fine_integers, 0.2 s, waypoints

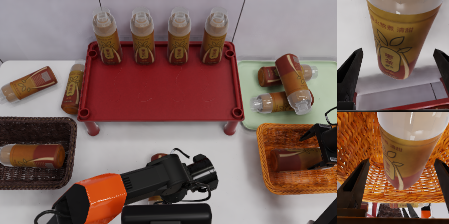R 270 -396 77, -1 34 -94, -100 -4 0, 80. L 206 4 63, 35 11 -93, 7 99 14, 86. Camera -3 -1 862, 46 -1 -89, -1 -100 1
27024,-39554,7738,-20748,19933,3674,8041,20567,352,6264,1321,27804,1844,8593

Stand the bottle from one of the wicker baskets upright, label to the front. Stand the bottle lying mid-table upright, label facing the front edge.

26609,-39027,4818,-20704,19888,3783,7966,21503,998,3161,1357,27727,2014,8624
